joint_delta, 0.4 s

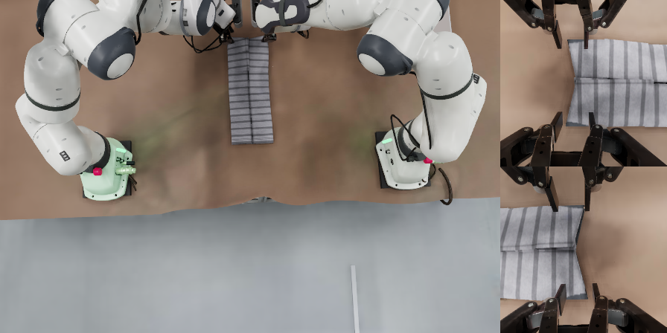R joints 61 35 -16 -113 44 152 -80, 447 -58 38, 1 26 -96, 100 1 2, 40. L joints -56 32 9 -117 -39 156 76, 437 68 51, 0 -28 -96, -100 -1 0, 40. Camera -287 13 1303, 18 0 -98, -4 -100 -1

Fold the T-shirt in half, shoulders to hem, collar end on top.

R479521518528521493481499 L514536486530481510518499
